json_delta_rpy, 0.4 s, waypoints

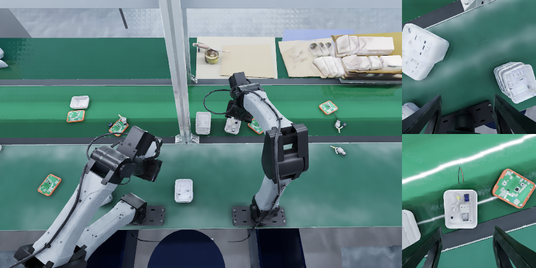R 388 -167 107, 27 -9 -96, -28 -96 1, 60. L 135 166 184, 31 -11 -95, -34 -94 0, 60. Camera -103 -5 866, 47 0 -88, 1 -100 1

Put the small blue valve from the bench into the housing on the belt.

{"done": true}
